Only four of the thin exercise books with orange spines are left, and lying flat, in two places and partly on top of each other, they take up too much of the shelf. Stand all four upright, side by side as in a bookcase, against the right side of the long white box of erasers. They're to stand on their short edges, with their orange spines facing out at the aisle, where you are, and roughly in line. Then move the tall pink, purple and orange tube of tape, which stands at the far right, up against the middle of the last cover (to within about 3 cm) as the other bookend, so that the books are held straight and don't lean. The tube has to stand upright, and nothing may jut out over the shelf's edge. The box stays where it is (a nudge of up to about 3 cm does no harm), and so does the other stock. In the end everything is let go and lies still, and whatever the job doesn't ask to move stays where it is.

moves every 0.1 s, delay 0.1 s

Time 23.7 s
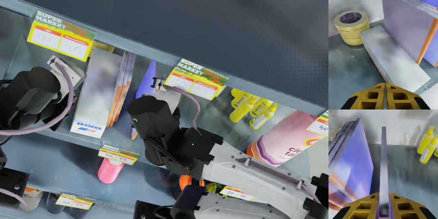C552 R563676371508541591600496493008 L517681369554545571580500440000

R500484505505504502492
R500484505505504502492
R500485505505504502492
R501488504504503501492
R501493503503502501492
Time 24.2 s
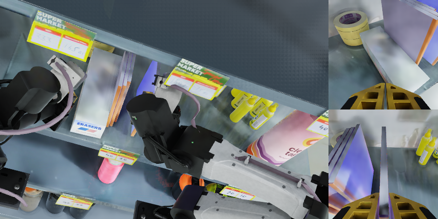C552 R563674372511539592599497490008 L517681369554544571579500439000

R500496501
R500498501
hold
hold
hold
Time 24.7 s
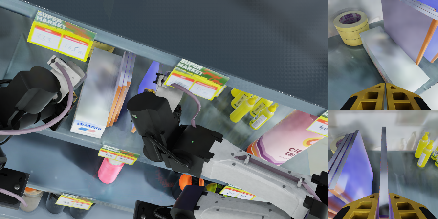C552 R563673372511537592599498488008 L517681369554544571579500439000

hold
R489504497499499497492
R478509495499499494492
R471509489500499494492
R473509484501501496492
R481504488502503499492
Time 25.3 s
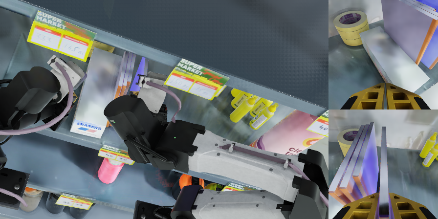C552 R555676370510539592599489494008 L517681369554544571579500439000

R486500495504505502492
R495500499504505502492
R499500499503503502492
R502499499502502501492
R502499499
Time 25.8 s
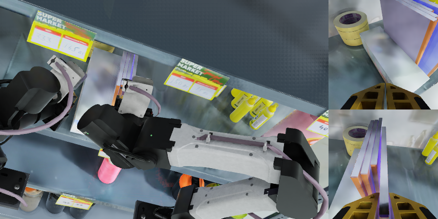C552 R550677368513537592599488491008 L517681369554544571579500439000

R502499499
hold
hold
hold
hold
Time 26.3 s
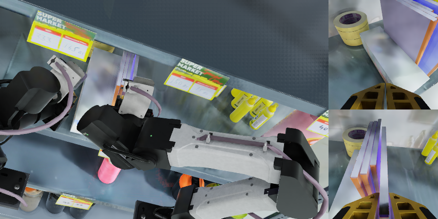C552 R550676368513536592599489490008 L517681369554544571579500439000

hold
hold
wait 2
R499503500500500500504
R497506500
R497506500500500500509
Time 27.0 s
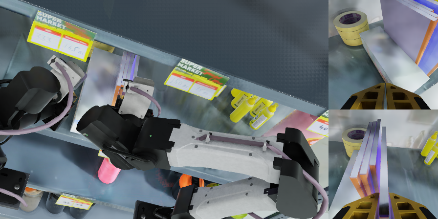C552 R550677368514536592599489490008 L517681369554544571579500439000

R498504500
R500502500500500501540
R500502500500500501540
R499504500499499501527
R499505499498499501509
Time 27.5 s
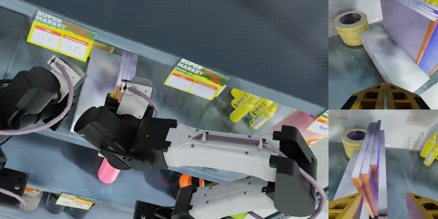C552 R550677368514534593599489489049 L517681369554544571579500439000

R500506499
R501506499
R501506499
R501506499
R502505499
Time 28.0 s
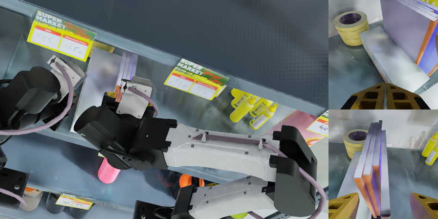C552 R549677368513535593599490489056 L517681369554544571579500439000

R502504499
R500501485500493502538
R497497472502486506538
R506493467501482508518
R517492470500483508500
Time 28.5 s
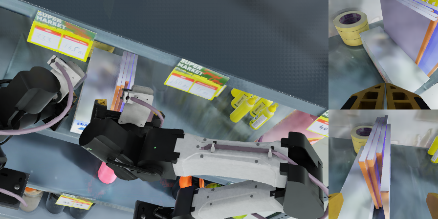C552 R549677362503536593600494500093 L517681369554544571579500439000

R535499480499487503500
R544507488498490500500
R550511498497495498500
R552512505497500497500
R548509511498504495500
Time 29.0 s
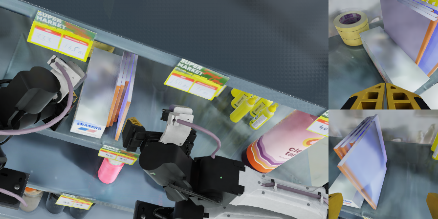C552 R567677356488535593599506511093 L517681369554544571579500439000

R542505513499505493500
R533502513499504492500
R526500512499502492500
R521501511499500493500
R518501512500499494500
